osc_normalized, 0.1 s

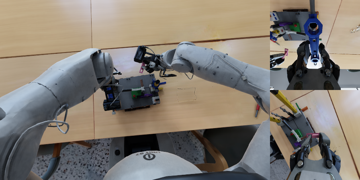R 512 -41 215, 25 57 -79, 92 -40 0, 23. L 395 139 253, -7 0 -100, -9 100 0, 28. Camera 238 32 909, 20 -2 -98, -9 -100 0

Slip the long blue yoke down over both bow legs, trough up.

[-0.002, 0.010, 0.002, 0.000, 0.000, 0.004, 1.00, 0.000, 0.000, 0.000, 0.000, 0.000, 0.000, 1.00]
